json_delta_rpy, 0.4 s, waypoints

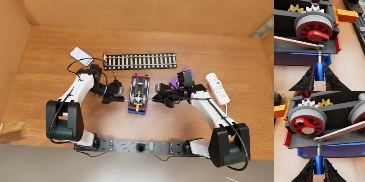R 241 -62 127, -4 79 -61, 98 -8 -17, 11. L 232 114 127, -19 -77 -60, -98 9 18, 11. Camera 28 31 901, 31 1 -95, 5 -100 1

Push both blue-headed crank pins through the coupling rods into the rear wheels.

{"right": {"position": {"x": 0.1, "y": 5.2, "z": 0.1}, "rotation": {"roll": -0.1, "pitch": 0.3, "yaw": -0.2}, "grip": 0.00}, "left": {"position": {"x": 0.3, "y": -4.2, "z": 1.3}, "rotation": {"roll": 0.0, "pitch": 0.1, "yaw": 0.1}, "grip": 0.00}}
